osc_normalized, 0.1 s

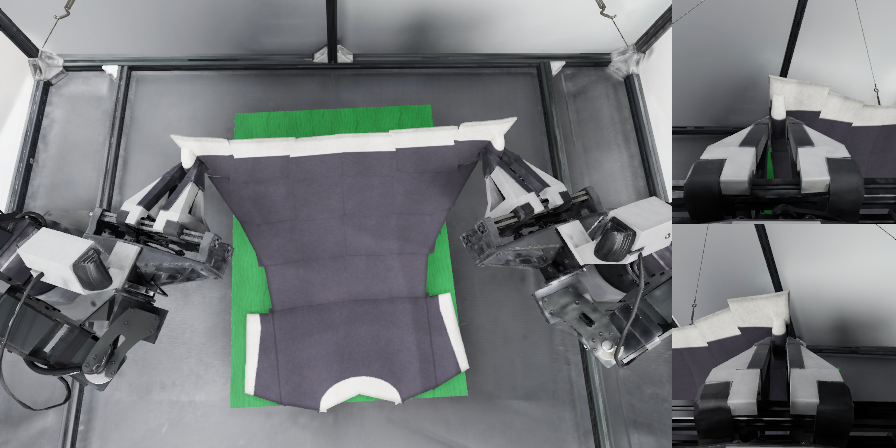R 58 -183 347, 93 36 -4, 34 -90 -27, 11. L 43 154 344, 96 -29 -4, -27 -93 25, 11. Camera -156 -7 799, 29 0 -96, 0 -100 0

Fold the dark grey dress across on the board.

[0.072, 0.006, -0.065, -0.007, 0.034, -0.052, 1.00, 0.068, -0.004, -0.068, 0.010, 0.032, 0.050, 1.00]
